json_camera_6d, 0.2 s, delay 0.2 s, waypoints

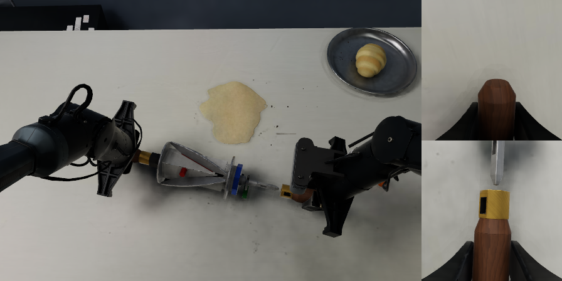R 175 98 630, -29 42 86, 22 -85 48, 28. L -156 25 680, 5 18 98, 23 -96 16, 28. Camera 640, 0 -49 -87
{"right": {"position": [0.175, 0.098, 0.630], "rotation": [-0.932, -0.328, -0.155, 0.218, -0.848, 0.483], "gripper": 0.028}, "left": {"position": [-0.156, 0.025, 0.680], "rotation": [-0.973, -0.216, 0.084, 0.227, -0.960, 0.164], "gripper": 0.028}}

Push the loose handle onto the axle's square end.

{"right": {"position": [0.173, 0.093, 0.628], "rotation": [-0.929, -0.333, -0.160, 0.224, -0.852, 0.473], "gripper": 0.000}, "left": {"position": [-0.157, 0.027, 0.681], "rotation": [-0.974, -0.213, 0.080, 0.224, -0.960, 0.170], "gripper": 0.000}}
